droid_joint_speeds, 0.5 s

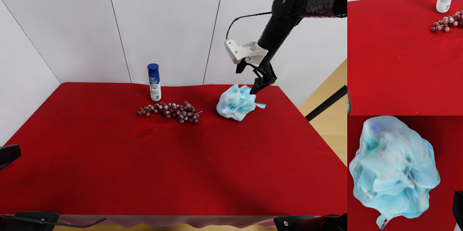R joints 4 107 -93 -2 69 -95, 417 -275 183, 16 1 -99, 97 19 16, 100. L joints 0 0 -29 -8 66 8, 105 283 258, 83 -14 -54, -16 -99 2, 100. Camera -1 -16 455, 67 -1 -74, 0 -100 1

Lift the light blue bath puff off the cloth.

[-0.10, 0.35, -0.12, 0.02, -0.08, -0.12, 0.00, 0.00, 0.00, 0.00, 0.00, 0.00, 0.00, 0.00]
